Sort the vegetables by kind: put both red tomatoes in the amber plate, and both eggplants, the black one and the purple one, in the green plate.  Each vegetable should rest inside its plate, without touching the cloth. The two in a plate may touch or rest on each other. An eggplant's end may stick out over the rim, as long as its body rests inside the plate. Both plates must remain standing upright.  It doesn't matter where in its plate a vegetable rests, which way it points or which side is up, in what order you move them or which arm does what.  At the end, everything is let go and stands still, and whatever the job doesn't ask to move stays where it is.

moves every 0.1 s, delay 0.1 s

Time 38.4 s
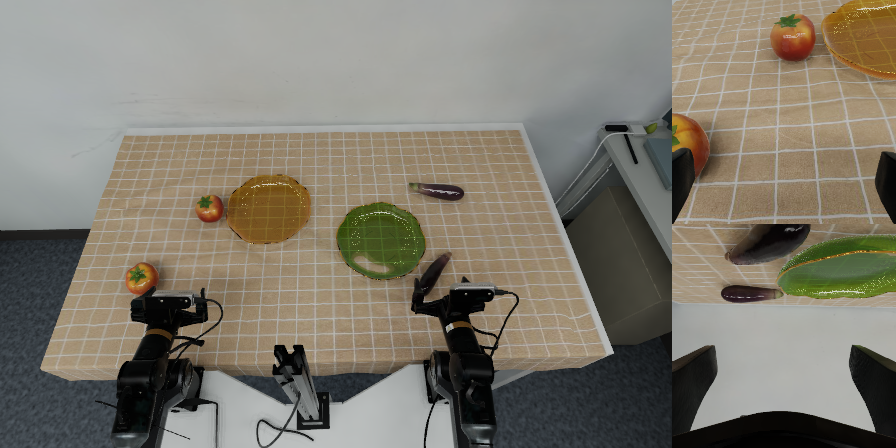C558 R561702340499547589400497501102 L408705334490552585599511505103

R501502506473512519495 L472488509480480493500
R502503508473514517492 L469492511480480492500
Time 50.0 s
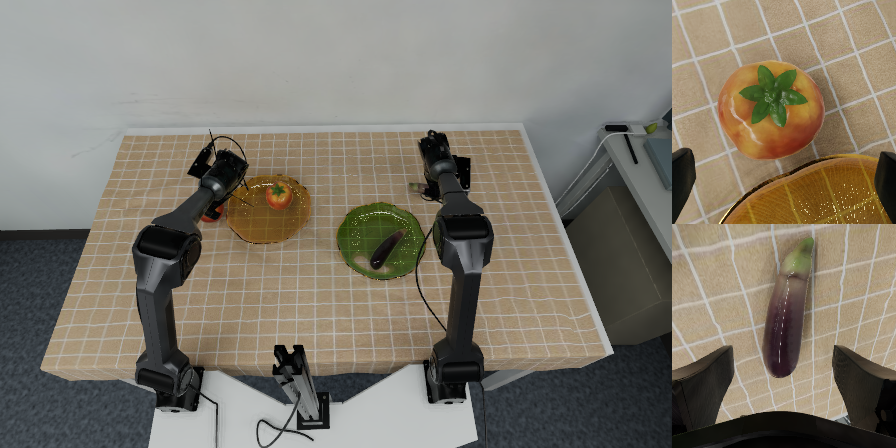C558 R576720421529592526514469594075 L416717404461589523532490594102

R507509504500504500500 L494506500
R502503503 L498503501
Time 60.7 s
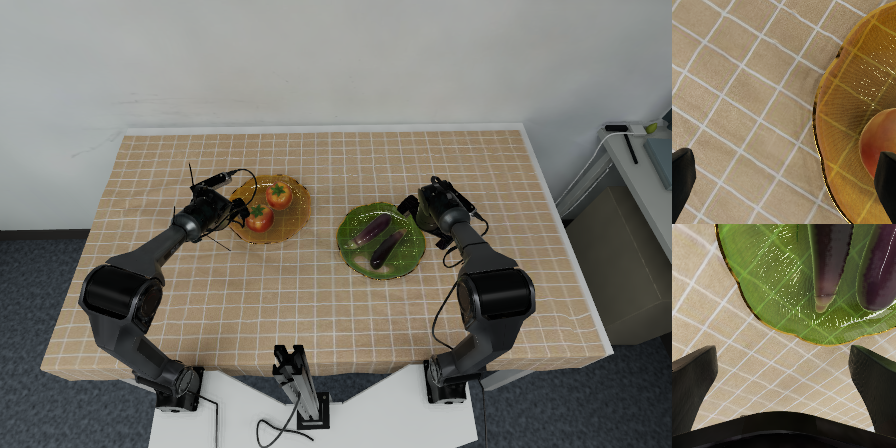C558 R558712378512596525431490572101 L424712382479591535585499553102

hold
hold
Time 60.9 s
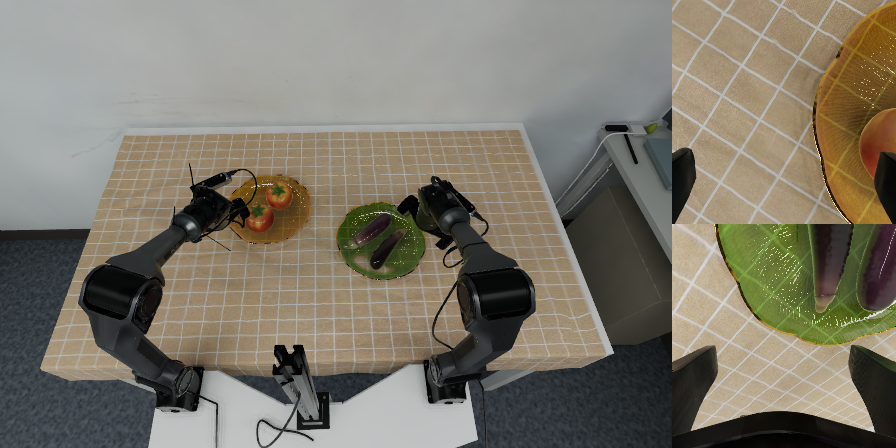C558 R558712378512596525431490572101 L424712382479591535585499553102

done
